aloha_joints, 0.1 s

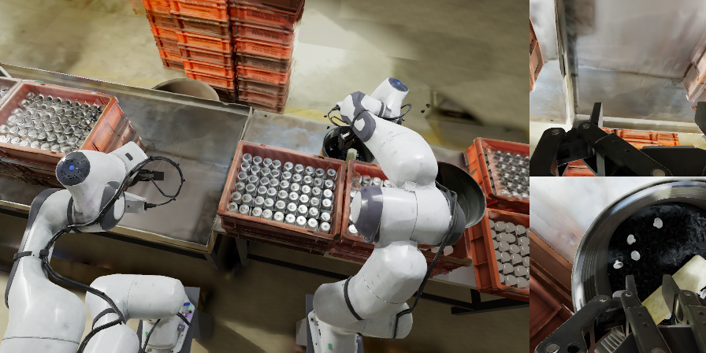R joints -8 15 1 -106 15 119 135, 618 -334 237, 2 24 -97, 49 -85 -20, 31. L joints 1 -62 8 -161 4 126 4, 347 352 388, 46 -1 -89, 1 100 -1, 88. Camera -84 -37 1192, 49 1 -87, 6 -100 1
[0.024, -1.089, 0.137, -2.804, 0.078, 2.191, 0.075, 1.00, -0.141, 0.261, 0.014, -1.847, 0.262, 2.081, 2.357, 0.35]

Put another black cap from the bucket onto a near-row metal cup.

[0.024, -1.089, 0.137, -2.804, 0.078, 2.191, 0.075, 1.00, -0.124, 0.273, 0.010, -1.880, 0.261, 2.126, 2.459, 0.34]
